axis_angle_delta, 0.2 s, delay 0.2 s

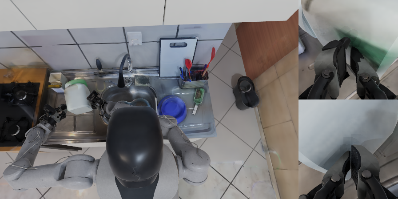R 424 337 104, 39 86 -32, 85 -47 -25, 0. L 391 489 110, 81 -54 -23, -57 -82 -8, 0. Camera 43 -48 1237, 31 -1 -95, -4 -100 0

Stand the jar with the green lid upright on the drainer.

right position: -2.9 -0.6 0.8; rotation: 0.54 0.06 0.84 1.9
left position: -1.8 -2.7 0.0; rotation: -0.70 0.08 -0.71 1.7
